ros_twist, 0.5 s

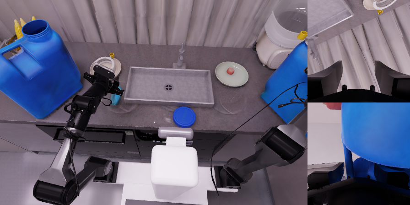R 338 -663 354, 63 -75 -21, -13 16 -98, 62. L 321 253 279, 90 -12 -42, 28 90 34, 53. Camera -155 43 857, 52 3 -85, 4 -100 -1

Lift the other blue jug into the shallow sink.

right_twist: {linear: {x: 0.002, y: -0.003, z: 0.002}, angular: {x: 0.02, y: 0.00, z: 0.00}}
right_gripper: {position: 0.020}
left_twist: {linear: {x: -0.032, y: -0.127, z: -0.047}, angular: {x: -0.39, y: 0.24, z: -0.16}}
left_gripper: {position: 0.053}
